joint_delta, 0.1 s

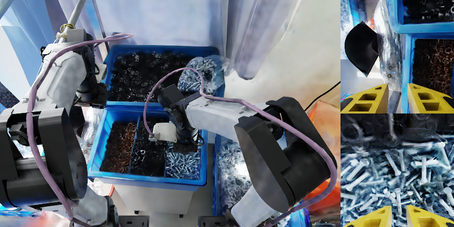R joints 32 92 50 -42 6 -51, 242 -38 36, 14 -2 -99, 98 -13 14, 14. L joints 8 89 71 -58 -7 12, 320 234 144, 22 15 -96, -5 -99 -16, 20. Camera -87 9 710, 55 0 -83, 0 -100 0

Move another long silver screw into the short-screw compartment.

R500500500500500500504 L500500500500500500499
